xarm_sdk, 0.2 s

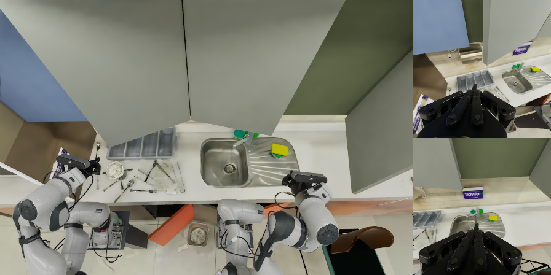R 99 -611 664, 80 -7 -60, -10 -99 -1, 0. L 175 278 648, 77 -21 -60, -29 -96 -4, 0. Camera -250 -203 1593, 50 -2 -87, -1 -100 2
right.set_servo_cartesian([99.2, -611.4, 664.2, -178.6, -53.1, -6.8])
right.set_gripper_position(0)
left.set_servo_cartesian([174.6, 278.0, 647.7, -176.3, -53.2, -19.7])
left.set_gripper_position(0)

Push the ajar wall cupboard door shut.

right.set_servo_cartesian([81.9, -633.0, 689.1, -178.3, -60.2, -6.3])
right.set_gripper_position(5)
left.set_servo_cartesian([179.7, 252.6, 676.8, -179.2, -60.4, -13.2])
left.set_gripper_position(1)
